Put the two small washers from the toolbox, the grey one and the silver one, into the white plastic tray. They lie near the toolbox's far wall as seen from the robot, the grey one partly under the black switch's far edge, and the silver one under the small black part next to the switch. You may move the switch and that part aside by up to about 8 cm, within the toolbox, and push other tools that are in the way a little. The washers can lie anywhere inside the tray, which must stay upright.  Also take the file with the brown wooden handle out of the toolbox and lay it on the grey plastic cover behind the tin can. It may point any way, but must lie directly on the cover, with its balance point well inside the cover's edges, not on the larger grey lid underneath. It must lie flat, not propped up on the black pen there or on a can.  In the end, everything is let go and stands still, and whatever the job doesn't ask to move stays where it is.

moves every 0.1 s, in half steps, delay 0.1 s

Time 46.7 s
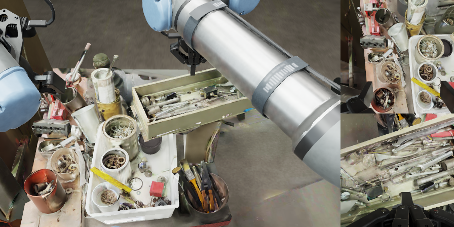C547 R515628412500600500400500495000 L428613370500588548600500500087

hold
hold
hold
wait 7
R500502500500500500522
R500502500500500500522
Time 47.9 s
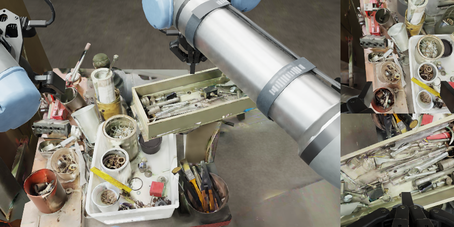C547 R515626411500600501400500497000 L428613370500588548600500500087

R500500500500500500522
R500500500500500500509
hold
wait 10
R500514508500496500500
R496550526500484500500
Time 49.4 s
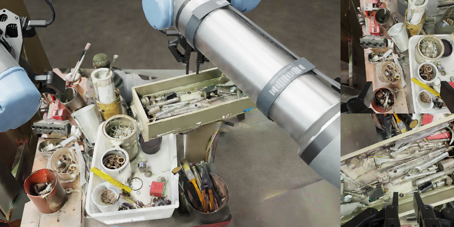C547 R515627411500600501400500497022 L428613370500588548600500500087

R498598547498470499500
R501634559498460499500
R508644557498458499500
R509630545500462500500
R510590528498474499500
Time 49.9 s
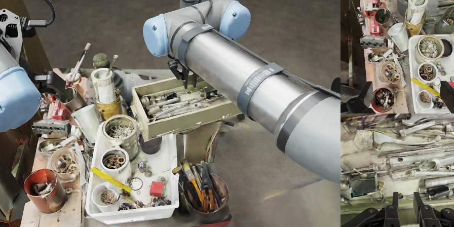C547 R515650421500600500404500472022 L428613370500588548600500500087

R505544512500488500500
R503512503
hold
hold
hold
